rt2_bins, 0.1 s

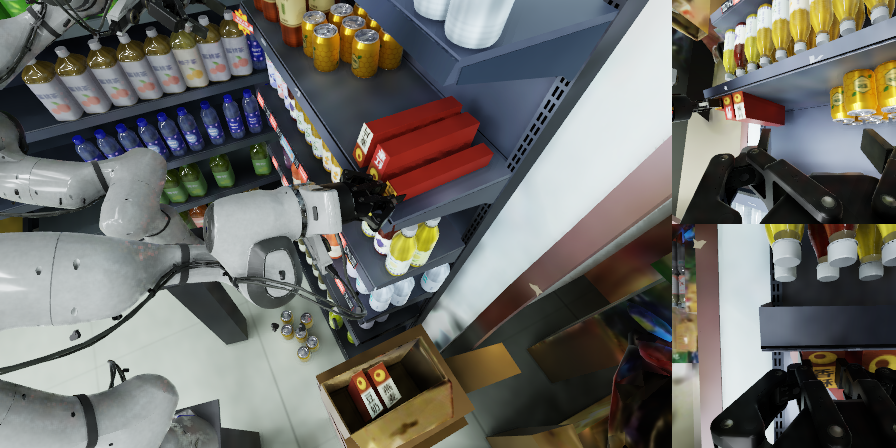R 555 21 16, 93 21 -31, -22 98 1, 26. L 287 423 158, 77 -37 -52, 43 90 -1, 88. Camera 353 -344 545, 13 52 -85, 97 -24 0

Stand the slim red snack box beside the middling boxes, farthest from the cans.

0 129 128 128 129 128 128 255 128 128 128 128 128 128 2
